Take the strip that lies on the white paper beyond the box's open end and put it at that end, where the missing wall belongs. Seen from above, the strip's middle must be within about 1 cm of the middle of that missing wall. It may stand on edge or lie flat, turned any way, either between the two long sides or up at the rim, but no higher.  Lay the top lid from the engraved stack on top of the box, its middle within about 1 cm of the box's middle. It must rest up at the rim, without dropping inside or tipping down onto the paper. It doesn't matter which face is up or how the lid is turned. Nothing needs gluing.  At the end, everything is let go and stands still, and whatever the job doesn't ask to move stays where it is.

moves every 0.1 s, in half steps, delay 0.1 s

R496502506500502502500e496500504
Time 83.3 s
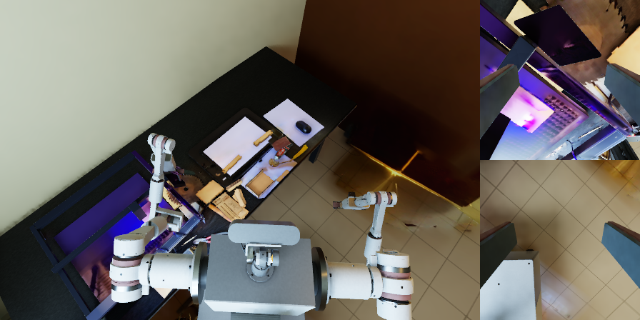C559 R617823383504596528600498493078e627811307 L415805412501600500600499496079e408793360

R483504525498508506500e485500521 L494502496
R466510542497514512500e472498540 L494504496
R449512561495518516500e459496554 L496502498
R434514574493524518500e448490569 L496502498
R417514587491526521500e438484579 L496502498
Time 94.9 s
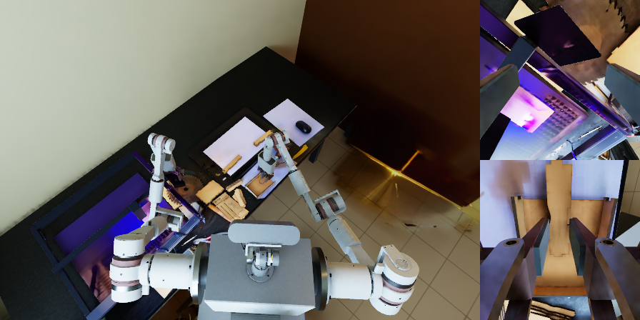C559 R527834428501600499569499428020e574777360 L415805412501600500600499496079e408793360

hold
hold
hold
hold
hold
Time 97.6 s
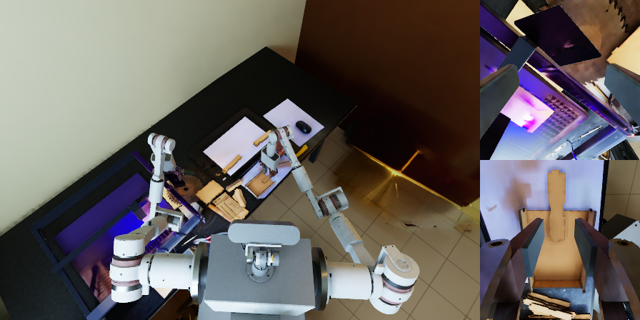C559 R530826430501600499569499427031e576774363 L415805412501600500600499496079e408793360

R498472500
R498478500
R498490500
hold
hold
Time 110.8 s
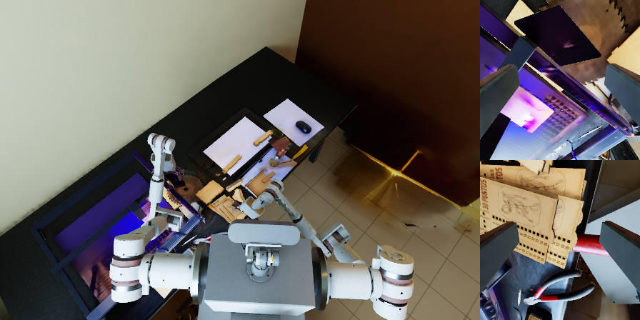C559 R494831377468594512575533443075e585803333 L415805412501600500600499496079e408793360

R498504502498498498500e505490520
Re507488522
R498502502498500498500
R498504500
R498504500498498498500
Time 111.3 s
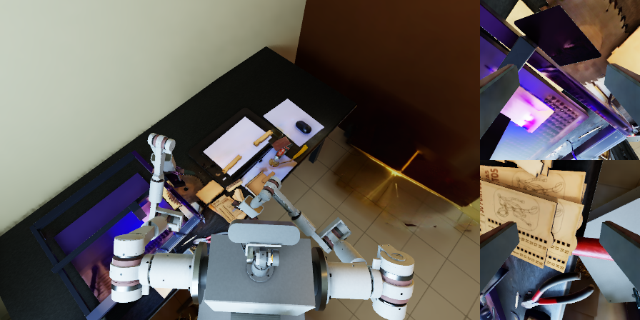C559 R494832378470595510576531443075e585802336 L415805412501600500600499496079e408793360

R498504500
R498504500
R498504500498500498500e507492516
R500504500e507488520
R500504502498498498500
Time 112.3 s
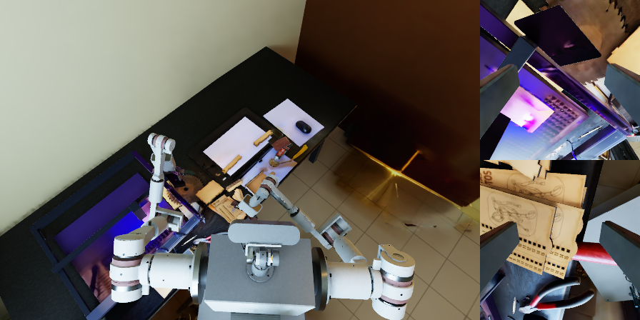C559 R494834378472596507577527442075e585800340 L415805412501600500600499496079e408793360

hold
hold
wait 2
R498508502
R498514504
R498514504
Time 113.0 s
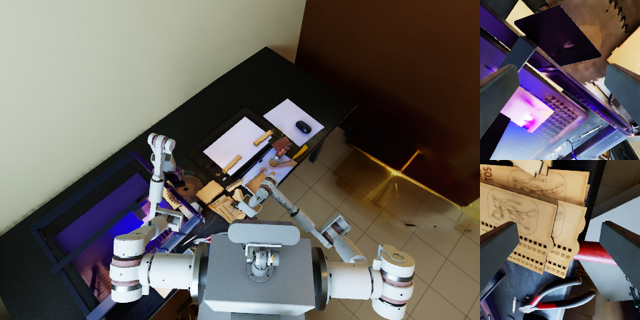C559 R493834378472596508577527442075e586799340 L415805412501600500600499496079e408793360

R498512504
R498510502
R500510500e507494512
R500510500e509494512
R502508502
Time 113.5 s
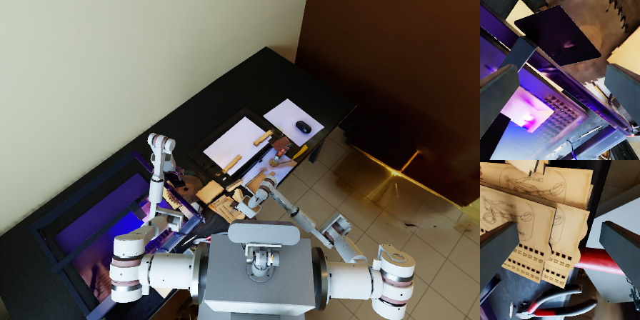C559 R493838378472596507577527443075e587800340 L415805412501600500600499496079e408793360

R500506500
R502504500
R504502498
R504500496
R504500498e507494510
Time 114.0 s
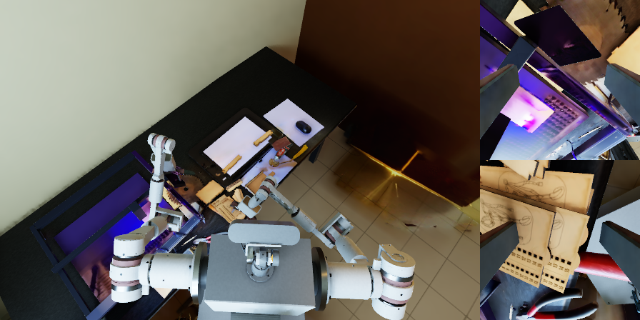C559 R493838379471595508577528443075e588800341 L415805412501600500600499496079e408793360

R504500498e509494512
R506500498
R504500498
R504500498
R506500498
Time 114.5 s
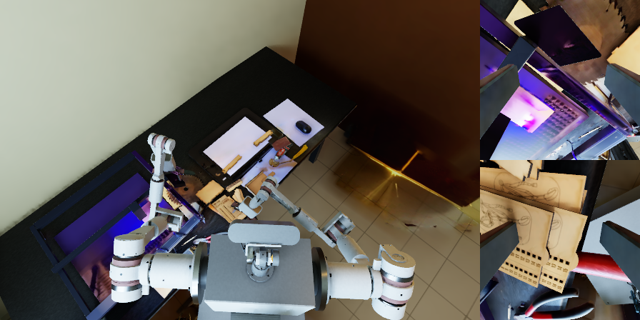C559 R494838378472596508577528443075e590799341 L415805412501600500600499496079e408793360

R504502498
R504502496
R504500496
R504500498e506494508
R504500498e507494510
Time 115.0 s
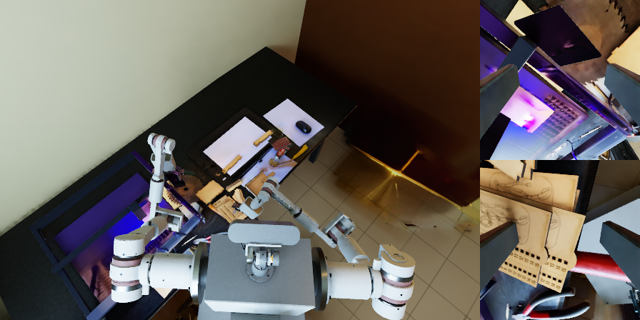C559 R495838377471595508577528442075e591800341 L415805412501600500600499496079e408793360

R504500498
hold
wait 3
R500488500500502500500
R500476502500504502500
R500474500502504502500
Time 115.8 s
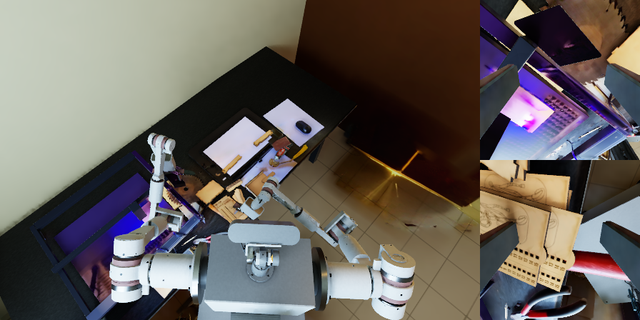C559 R496837377472596508577527442076e592799342 L415805412501600500600499496079e408793360

R500480500
R492482506502504504487
R485480515504506506487
R485480515504506506490
R485480513504506506500
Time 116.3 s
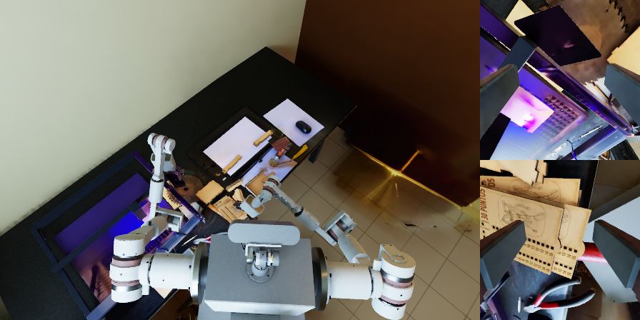C559 R494831379469594512573531439063e591798343 L415805412501600500600499496079e408793360

R485482513504508506500
R489486511504506506500
R487490513502504506485e505494510
R483494517502506506485e503492512
R481494521504506504490
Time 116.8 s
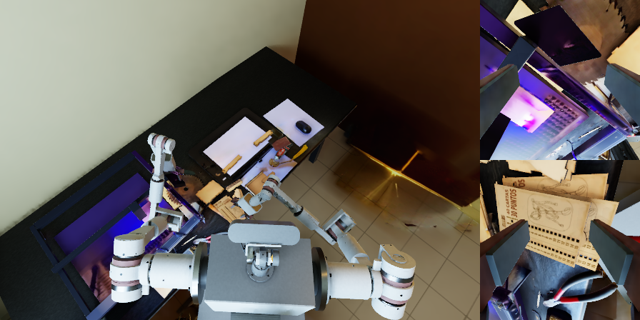C559 R490828382465592517567537436054e590798344 L415805412501600500600499496079e408793360

R481494519504506506500
R481494519504506506500
R481496519504508506500
R488498509502504504500
R488498509502504502487
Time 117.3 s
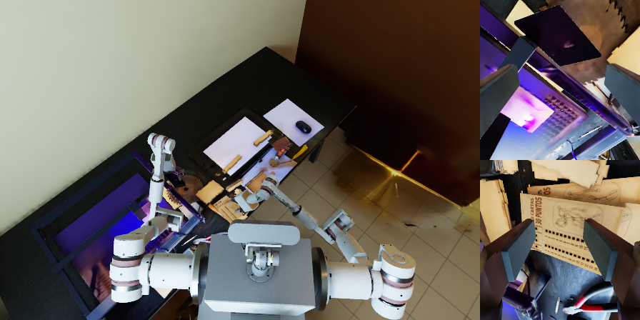C559 R486826388462590523561543434048e589797344 L415805412501600500600499496079e408793360

R481498519504506504487
R479498519504506506492e500494508
R481498517504506506500e503494510
R483496519504506506500
R483498517502506506500
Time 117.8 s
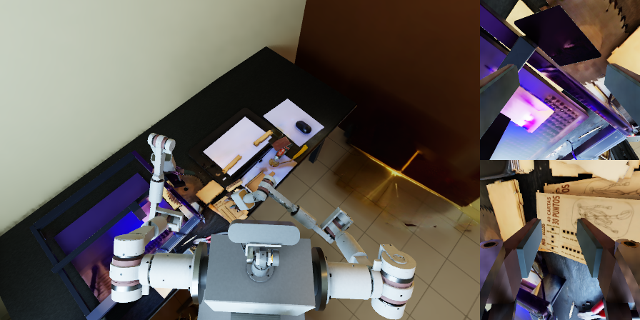C559 R481826393459587529555549432035e588797345 L415805412501600500600499496079e408793360

R489500511
R492506506502502500500
R489510511502504502500
R488510509e502496506
R490508507500502502500e505494510
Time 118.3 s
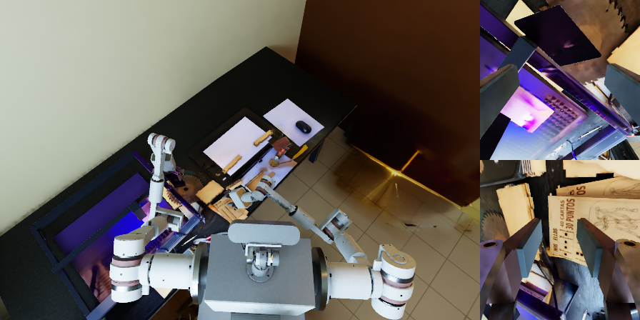C559 R478827396458585531552551431035e587797344 L415805412501600500600499496079e408793360

R492508508
R494506506502502502500
R496508502
R500512500
R500510500
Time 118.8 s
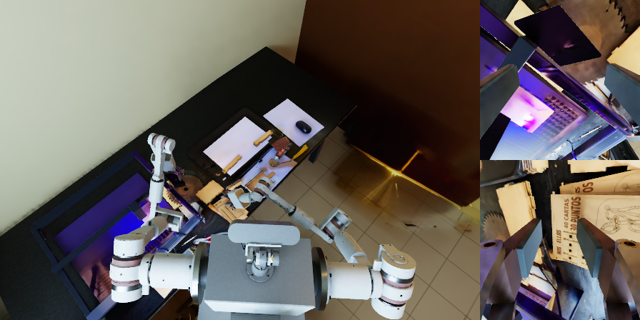C559 R476829397457584533550552431035e587796345 L415805412501600500600499496079e408793360

R500506500
R500504502
R498502504
R498502504
R498502506
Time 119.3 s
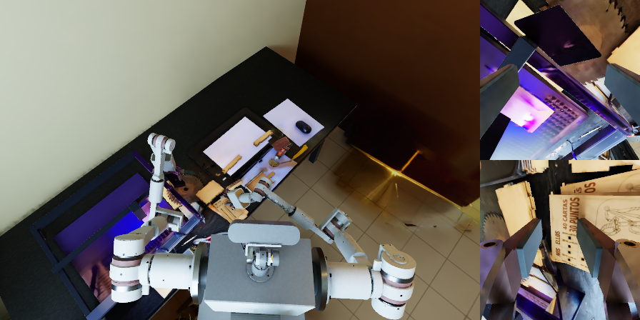C559 R476830398457584533550553431035e587797344 L415805412501600500600499496079e408793360

R500500506
R500500506
R498500506
R500500504
R500500504
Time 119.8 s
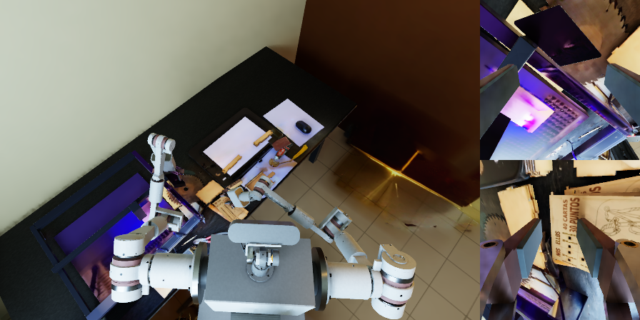C559 R475830399457584533550553431035e587796345 L415805412501600500600499496079e408793360

R498502504
R498502504
R500500504
R500500504
R498502504
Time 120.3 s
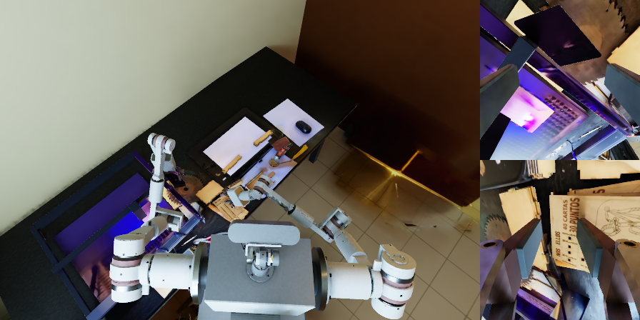C559 R475830401456584533550553431035e587796346 L415805412501600500600499496079e408793360

R500502504
R500500504
Re501494510
Re502494508
hold
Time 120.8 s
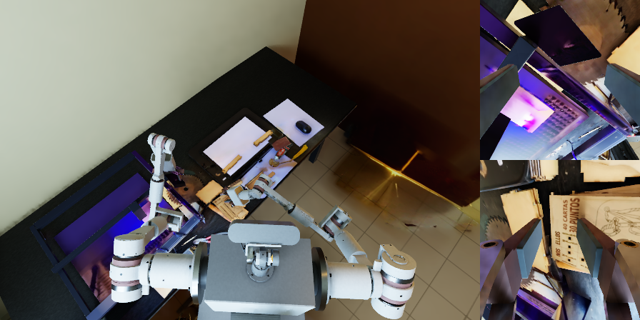C559 R475830402456584533550553432035e587795346 L415805412501600500600499496079e408793360

hold
hold
R496490504
R490480509
R485486515
R481496519
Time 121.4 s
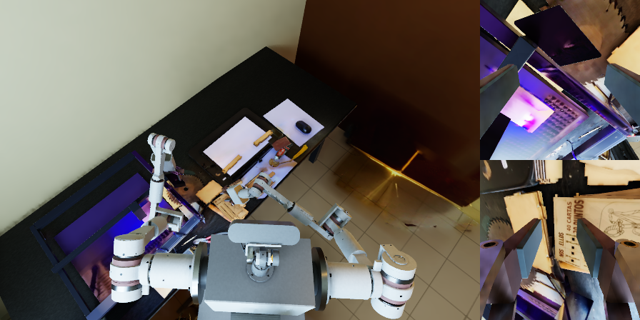C559 R474829403458584533550552431035e585793348 L415805412501600500600499496079e408793360

R483500519
R483500519
R485500517
R485500515
R489500513
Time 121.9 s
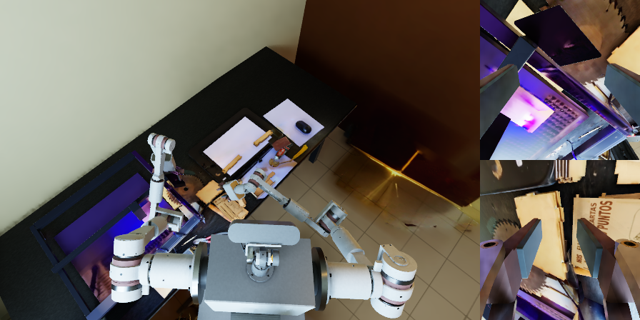C559 R470829408458584533550552431035e582791350 L415805412501600500600499496079e408793360

R491502511
R490506509
R492506506
R498508502
R500510500
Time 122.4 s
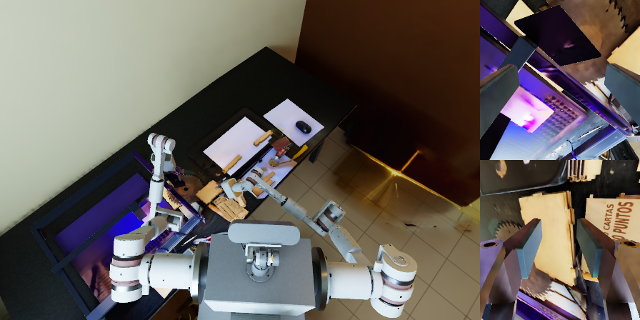C559 R468831410457584533550552431035e580790350 L415805412501600500600499496079e408793360

R504506496
R506500494
R506498494
R506500494
R504500496
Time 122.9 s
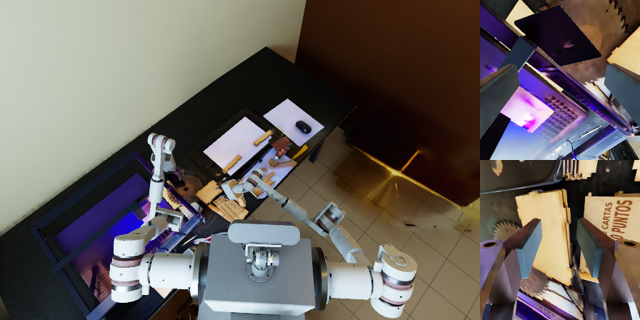C559 R469831409457584533550553431035e580791350 L415805412501600500600499496079e408793360

R504500496
R504498496
R504498496
R504500498
R502500498
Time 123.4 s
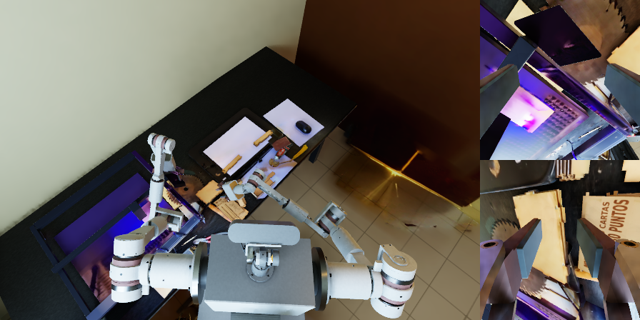C559 R470831408457584533550553431035e582791349 L415805412501600500600499496079e408793360

R504500496
R504500496
R504500498
R502500498
R502500496
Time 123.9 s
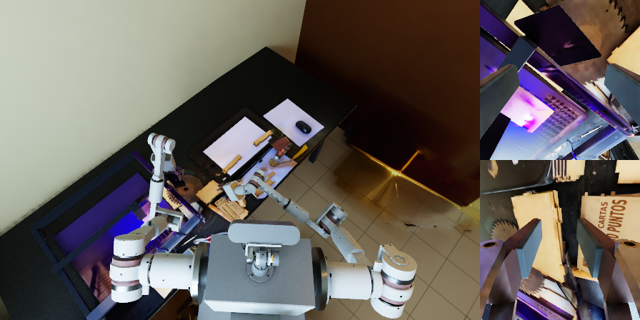C559 R471831407457584533550553431035e582792349 L415805412501600500600499496079e408793360

R504498496
R504500496
R502500496
hold
hold
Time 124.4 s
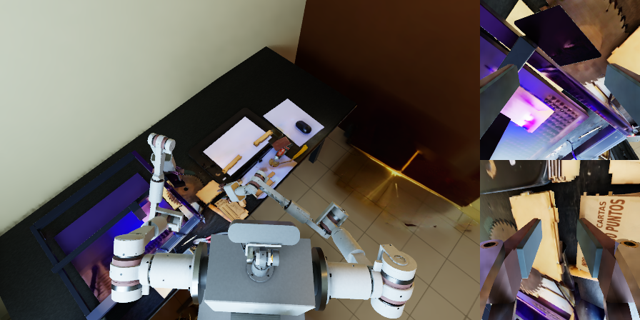C559 R471831406457584533550553431035e583792349 L415805412501600500600499496079e408793360

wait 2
R500494500
R502488500
R494492506
R489498515
R489500513
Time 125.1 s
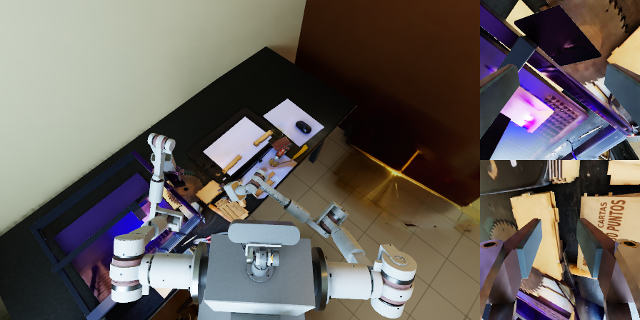C559 R471830407457584533550552431035e583792349 L415805412501600500600499496079e408793360

R489500511
R491500511
R496504506
R500508500
R500508500
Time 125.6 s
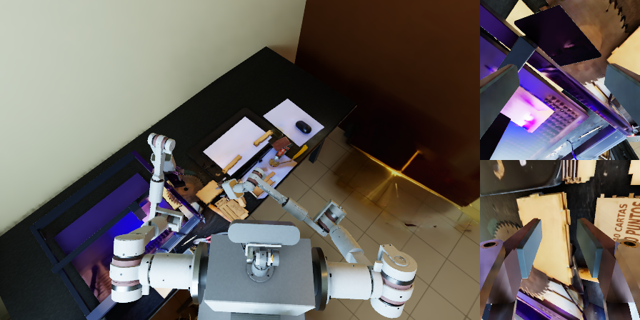C559 R469831409457584533550552431035e581791350 L415805412501600500600499496079e408793360

R504504498
R506500494
R506500494
R504500496
R504500496
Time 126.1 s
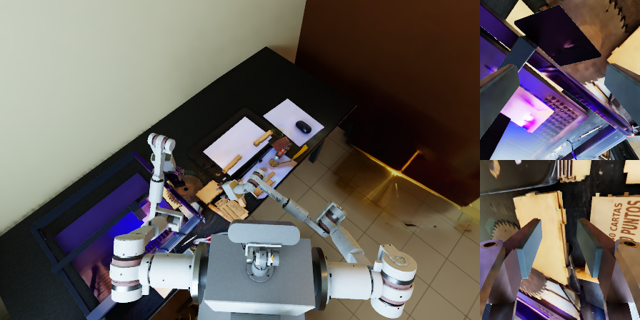C559 R470831408457584533550553431035e582791349 L415805412501600500600499496079e408793360

R504500496
R504500498
hold
R502500496
R502500496
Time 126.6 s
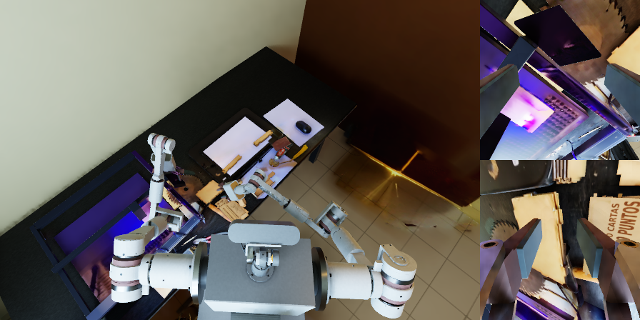C559 R471831408457584533550553431035e582792349 L415805412501600500600499496079e408793360

R502500498
R504498496
R504498496
R504500498
R502500498
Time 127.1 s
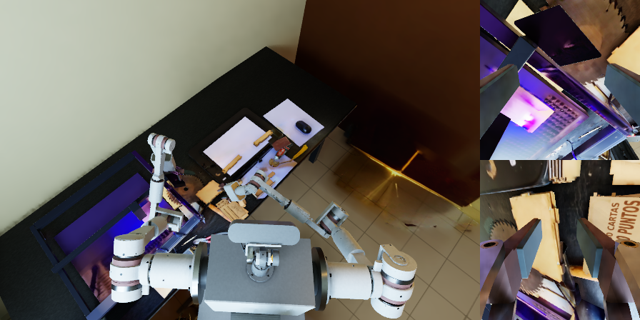C559 R471831407457584533550553431035e583792349 L415805412501600500600499496079e408793360

R502500496
R504500496
hold
hold
hold
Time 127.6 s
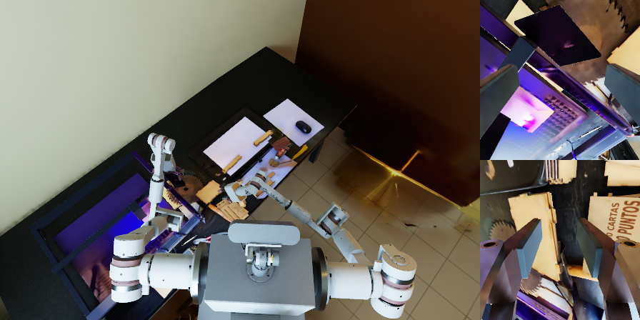C559 R472831406457584533550553431035e584793348 L415805412501600500600499496079e408793360

hold
R502500498
R504500496
R504500496
R504500496
R504500496
R504500496
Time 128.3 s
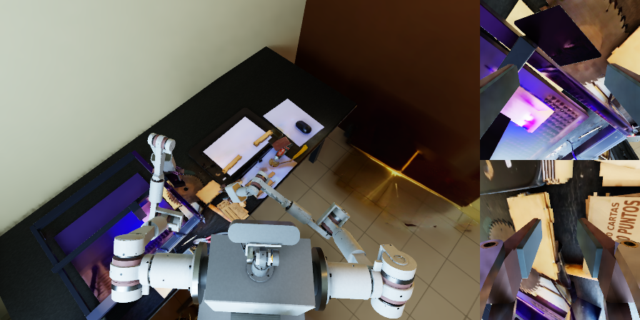C559 R473831405457584533550553431035e585793348 L415805412501600500600499496079e408793360

R504500496
R504500498
R504500498
R504500496
R504500496
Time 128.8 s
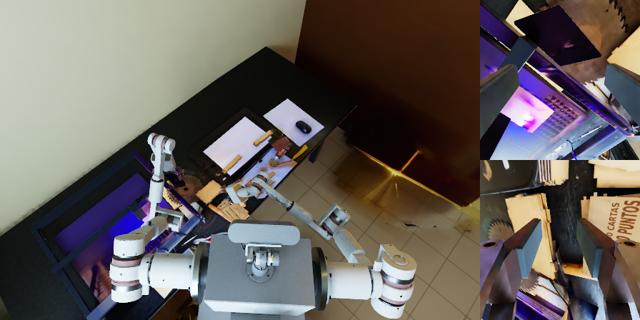C559 R474831404457584533550553431035e586794348 L415805412501600500600499496079e408793360

R504500496
R504500496
R504500496
R504500496
hold
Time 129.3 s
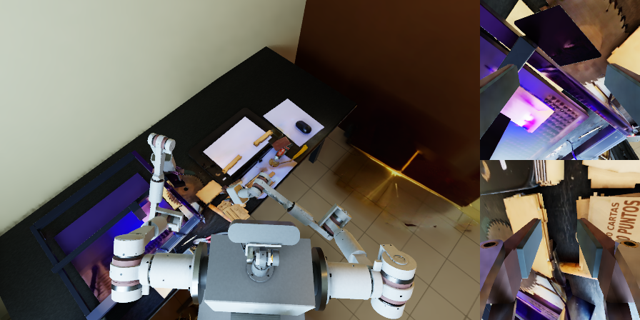C559 R475831404457584533550553431035e586794347 L415805412501600500600499496079e408793360

hold
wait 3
R500496500
R500490500
R508492492
R517496485
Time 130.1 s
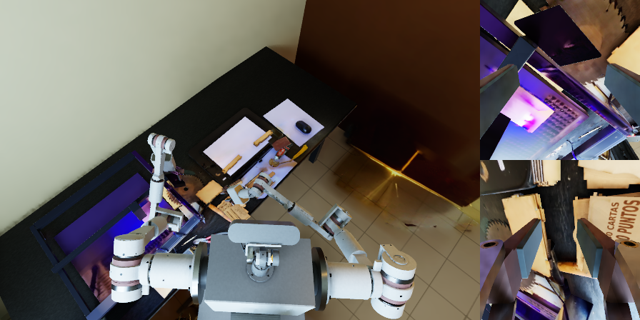C559 R475830403457584533550552431035e587795347 L415805412501600500600499496079e408793360

R519498483
R519500483
R517500485
R513506489
R510512491
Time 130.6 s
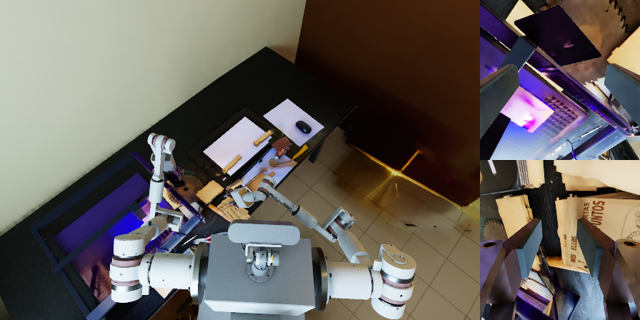C559 R480830398457584533550552431035e591797345 L415805412501600500600499496079e408793360

R504508498
R498504502
R488502509
R483502515
R488502509
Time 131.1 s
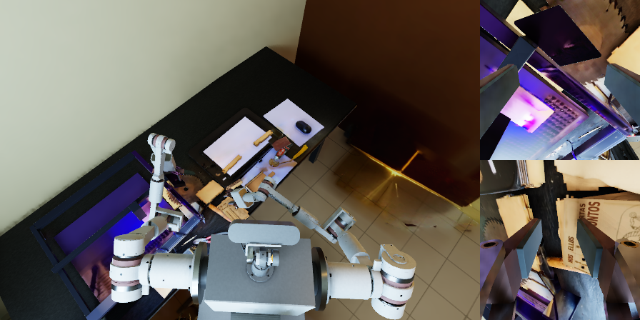C559 R479830399456584533550553432035e591797345 L415805412501600500600499496079e408793360

R489500511
R485502517
R491502511
R496494502
R500486500
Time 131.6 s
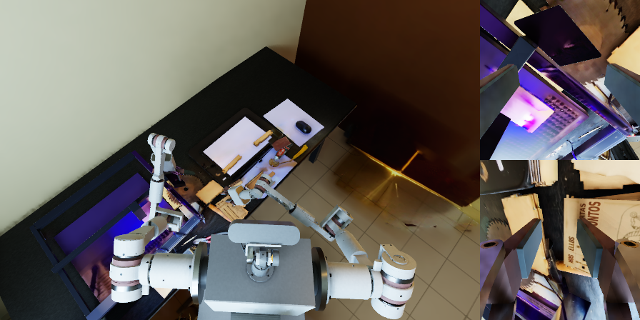C559 R476831402457584533550553432035e588795347 L415805412501600500600499496079e408793360

R492492506
R487498513
R487500513
R487498511
R488498509
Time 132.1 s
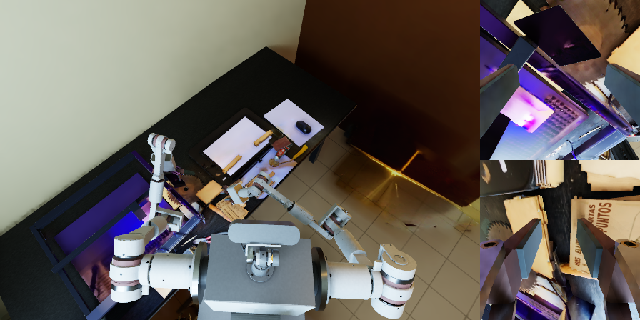C559 R474831404458584533550552431035e586794348 L415805412501600500600499496079e408793360

R490498509
R490500509
R490500507
R492500506
R494498506
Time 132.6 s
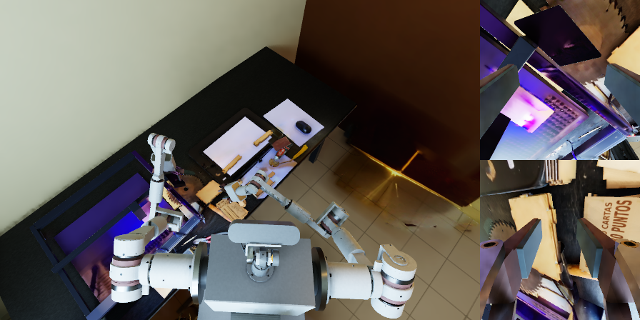C559 R472831406457584533550552431035e583792349 L415805412501600500600499496079e408793360

R494498506
R492498504
R494500504
R496500504
R496500504
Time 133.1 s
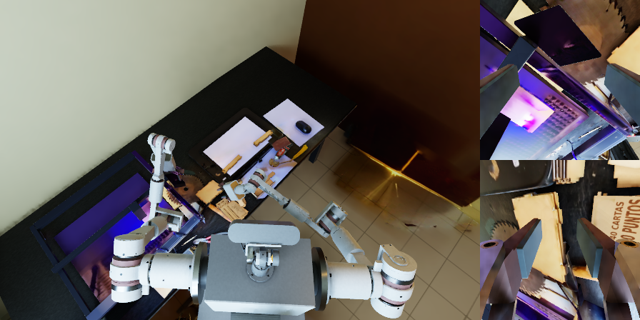C559 R471831408458584533550552431035e582792349 L415805412501600500600499496079e408793360

R496502502
R498502502
R498502502
R496504502
R496502502
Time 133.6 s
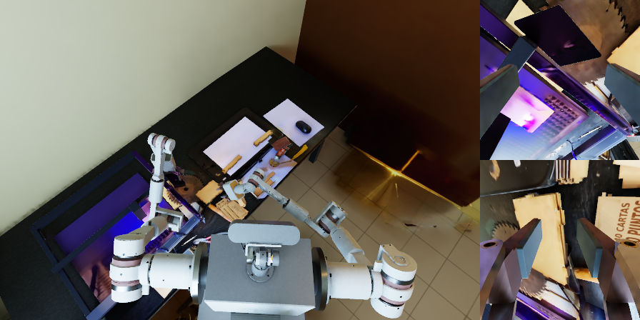C559 R470831408457584533550552431035e582791350 L415805412501600500600499496079e408793360

hold
R500502500
R500504500
R500504500
R500504500
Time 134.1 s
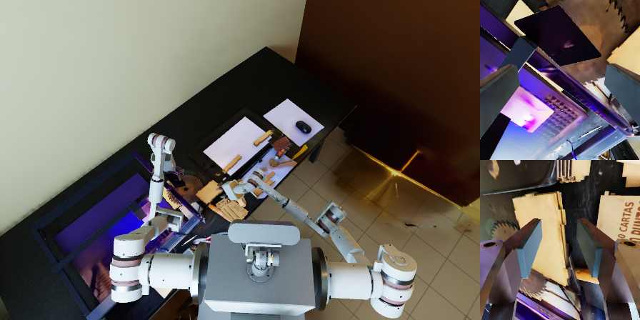C559 R470832409457584533550552431035e581791349 L415805412501600500600499496079e408793360

hold
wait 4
R504500498
R508500494
R508500492
R508498492
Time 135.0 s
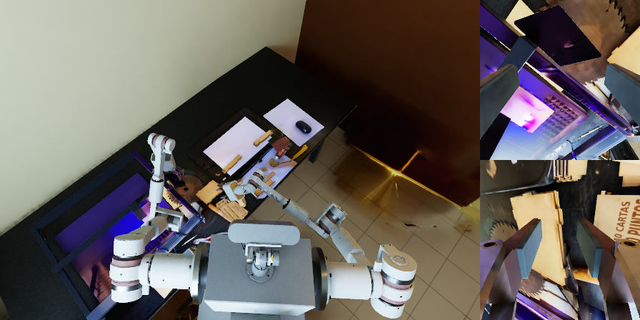C559 R470832408457584533550553431035e582792349 L415805412501600500600499496079e408793360

R506498494
R504498496
R506498496
R506500496
R504500496
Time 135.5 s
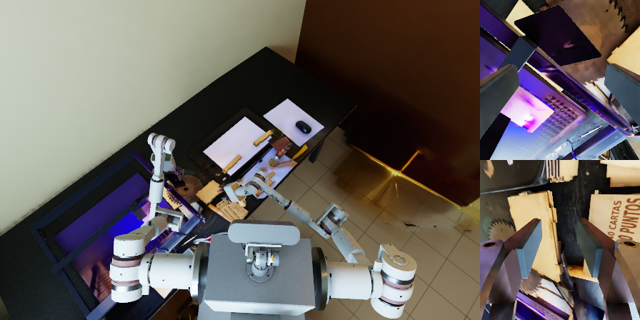C559 R472831406457584533550553431035e583793348 L415805412501600500600499496079e408793360

R504498496
R504498496
R504500496
hold
R502500498
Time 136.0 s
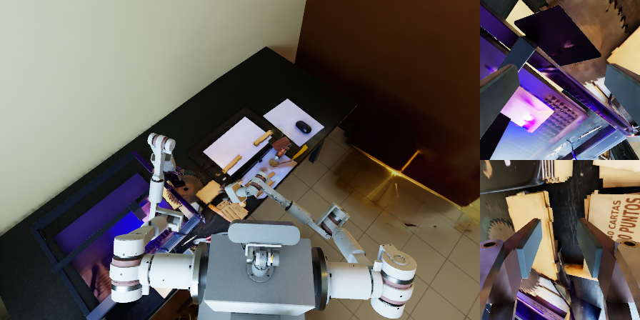C559 R472831405457584533550553431035e584793348 L415805412501600500600499496079e408793360

R504498498
R504500496
R504500496
R504498496
R502498496
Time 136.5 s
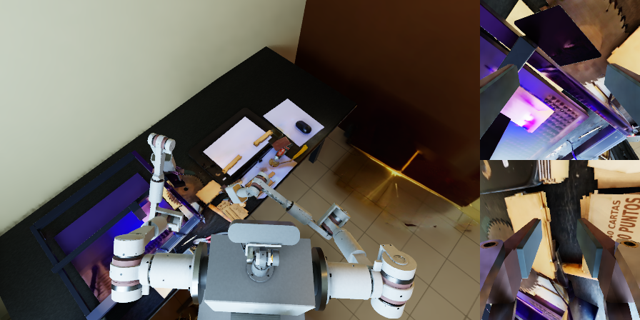C559 R474831404457584533550553431035e585794348 L415805412501600500600499496079e408793360

R502500498
R504500498
hold
hold
hold
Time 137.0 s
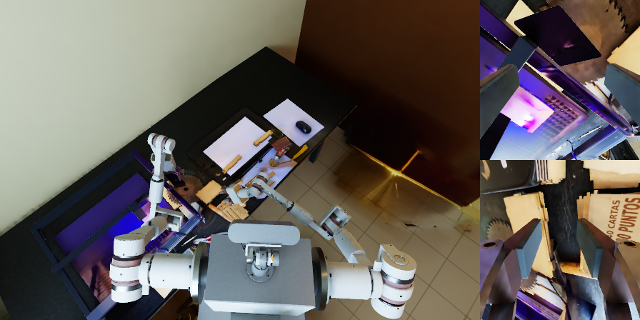C559 R474831404457584533550553431035e586794348 L415805412501600500600499496079e408793360

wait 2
R502500498
R504498496
R504500496
R504500496
R504500496
R504498498
